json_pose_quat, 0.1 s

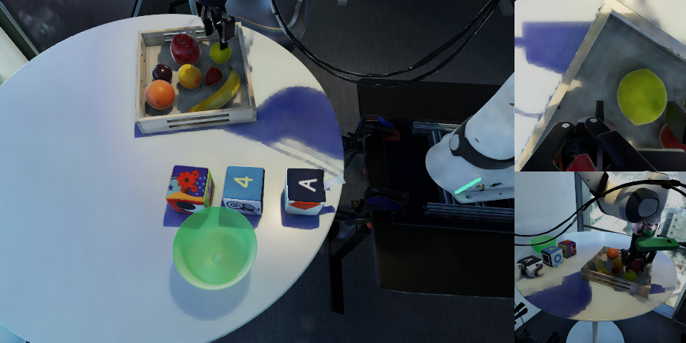R 615 -278 67, 2 3 -100, -67 74 1, 63. Camera 465 406 676, 2 -45 -89, -100 -7 1
{"arm": {"position": [0.615, -0.278, 0.067], "rotation": [0.013, -0.361, 0.932, 0.012], "gripper": 0.063}}

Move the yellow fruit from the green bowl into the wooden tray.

{"arm": {"position": [0.619, -0.279, 0.137], "rotation": [0.000, -0.365, 0.931, 0.003], "gripper": 0.088}}
